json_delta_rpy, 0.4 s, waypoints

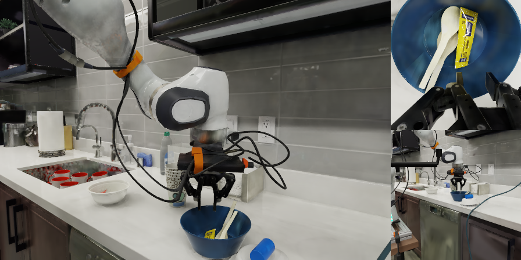R 549 -64 94, 16 14 -98, -62 78 1, 36. Camera 107 -428 344, 73 67 -9, 68 -74 0

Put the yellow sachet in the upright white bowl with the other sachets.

{"arm": {"position": {"x": 10.1, "y": -2.8, "z": -79.8}, "rotation": {"roll": 1.5, "pitch": -2.4, "yaw": -6.4}}}
